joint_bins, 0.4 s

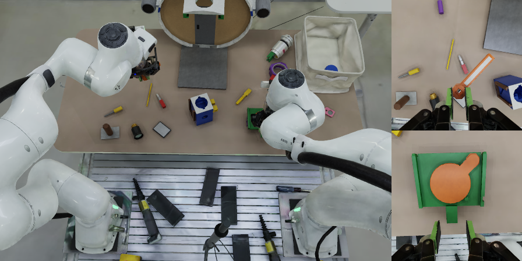R joints 27 -38 11 -163 6 128 33, 268 -214 84, 6 0 -100, 0 -100 0, 39. L joints -27 -37 -2 -145 7 125 -41, 383 215 237, 32 -3 -95, 13 -99 8, 20. Camera -245 18 1165, 42 2 -91, 2 -100 -1

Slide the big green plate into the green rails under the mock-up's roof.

129 125 132 125 127 131 131 116 128 128 128 128 128 128 128 0
